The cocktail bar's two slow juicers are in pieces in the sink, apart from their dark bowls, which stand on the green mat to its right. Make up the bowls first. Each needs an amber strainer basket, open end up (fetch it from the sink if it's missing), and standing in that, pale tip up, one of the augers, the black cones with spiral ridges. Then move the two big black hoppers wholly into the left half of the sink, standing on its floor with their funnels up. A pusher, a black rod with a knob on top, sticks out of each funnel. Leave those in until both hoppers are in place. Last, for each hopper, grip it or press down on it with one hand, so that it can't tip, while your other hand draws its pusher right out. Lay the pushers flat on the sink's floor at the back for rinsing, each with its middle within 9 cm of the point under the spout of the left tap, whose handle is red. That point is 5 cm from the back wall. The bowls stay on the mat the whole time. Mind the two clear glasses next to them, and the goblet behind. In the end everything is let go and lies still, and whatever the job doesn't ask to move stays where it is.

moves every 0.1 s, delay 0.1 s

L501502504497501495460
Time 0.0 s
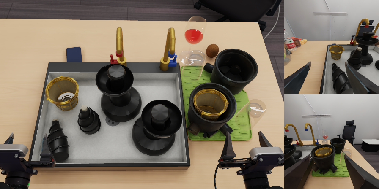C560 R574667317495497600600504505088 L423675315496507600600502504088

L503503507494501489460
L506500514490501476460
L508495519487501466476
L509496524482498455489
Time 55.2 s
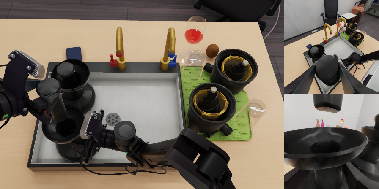C560 R445689325402502520520499598069 L449631328549555568581502441055

R500502500499500500520 L519492499505512514490
R500502500499500500520 L522494500507514517490
R500501500500500500516 L528499502509517519490
R498484503504501505500 L534503503511520521490
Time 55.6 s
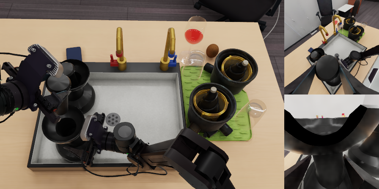C560 R445695324402509519520503598086 L456629330547561564569519431055

R511479501505501506500 L536507504511521522490
R523482497504501505500 L535508504511521521490
R539488493503501503500 L533510504511521520490
R548491491502500502500 L534511503511522519490
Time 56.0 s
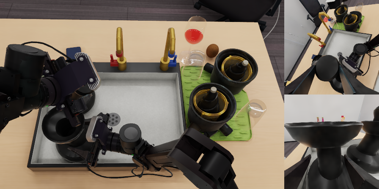C560 R451692323402506520520502598086 L469634332545568558541542419055

R553491489503500501500 L533512503510522519490
R554490486503500499500 L531514504509521519490
R556490480502501494500 L528518504508520519490
R558491476501502488500 L526522503507520519490
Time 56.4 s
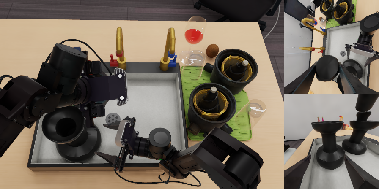C560 R473691319403509521522502598086 L481642334542574553506556417055

R557495474499502485500 L523524504505519518490
R556501474497502484500 L522524504505519518490
R548504477496501486500 L516527505503517518490
R541505479496500489500 L512529505502516519490
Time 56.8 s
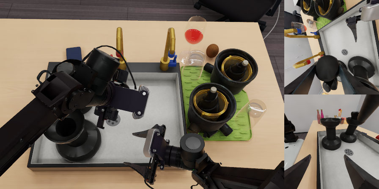C560 R495687310406524525525499597086 L490653337534581547473556422055

R531505484496499492500 L507532507501514519490
R523504487497498494500 L504533507501513519490
R512503493498498497500 L500539510500513522490
R504503496 L496544513500513525490
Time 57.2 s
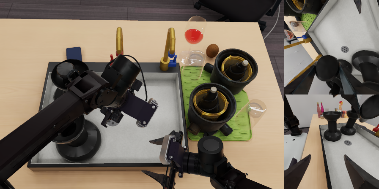C560 R506687305409534523525501597086 L492668341520588542448546428055

R500501498 L491548516500511526490
L487546517500510526490
L486543518501510525490
L485542519502511524490
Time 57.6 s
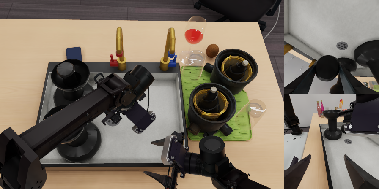C560 R507688305409535523525502597086 L488688347495592539427523436055

L487538516502512521490
L489535512501512520490
L495526506501508512490
L498518502501504505490
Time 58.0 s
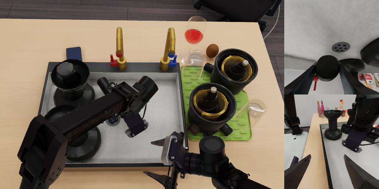C560 R507688304409535522524501597086 L483704352477588542416503446055

L500507500
hold
L500497498
L500497497
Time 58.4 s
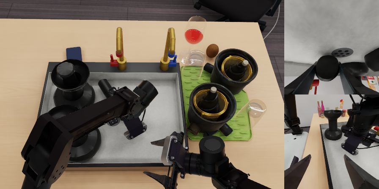C560 R507688304409535522524501597086 L483708353476587543415503448055

L499497498
L499497498
L499497498
L500498498
L500498499
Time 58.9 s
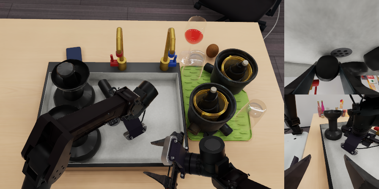C560 R507688304409535522524501597086 L483708353475587543414501448055

hold
hold
hold
hold
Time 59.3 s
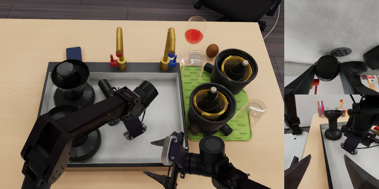C560 R507688304409535522524501597086 L483708353476587543414501448055

R499500501 L500500500500500500516
L500500500500500500516
R499500502 L502488497500500500513
R499500503 L504478494
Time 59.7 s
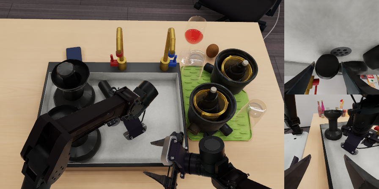C560 R507688304409535522524501597086 L483707352475587543414501448068

R498500503 L505463491500497497505
R498499503 L504456489500493494505
R498499503 L489452491497480483500
R498499503 L477450492495469474500
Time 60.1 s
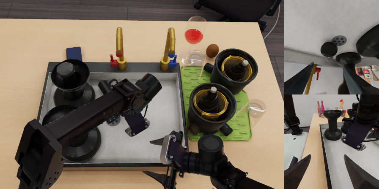C560 R506688305409534522524501597086 L484692350478588543417506444074

R498500503 L467451498496460465500
R499500503500501501500 L467452500499456460500
R489500515501502502500 L470459502501456457500
R480500527502502503500 L472464503503456457500
